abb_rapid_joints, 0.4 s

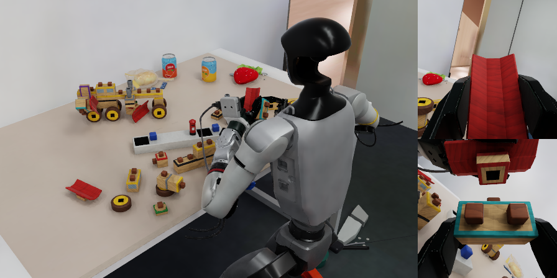R joints -8 -53 24 8 -8 -65 -7, 245 -92 137, 47 81 34, 40 -54 74, 63. L joints -20 35 -37 -29 -56 -5 -18, 234 -45 194, 35 -85 40, -93 -26 26, 44. Camera -525 738 754, 65 -54 -54, -64 -77 -1
T_ROB_R: MoveAbsJ [-8.3,-52.9,24.5,7.9,-8.3,-64.6,-7.1], vmax, fine, tool0;
T_ROB_R: g_MoveTo 63.2;
T_ROB_L: MoveAbsJ [-20.3,34.7,-37.2,-28.9,-56.1,-5.4,-18.5], vmax, fine, tool0;
T_ROB_L: g_MoveTo 43.7;

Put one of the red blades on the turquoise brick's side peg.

T_ROB_R: MoveAbsJ [-8.1,-52.1,21.1,9.6,-13.4,-70.8,-8.4], vmax, fine, tool0;
T_ROB_R: g_MoveTo 49.5;
T_ROB_L: MoveAbsJ [-20.1,34.7,-37.8,-29.2,-56.1,-5.5,-18.7], vmax, fine, tool0;
T_ROB_L: g_MoveTo 30.2;
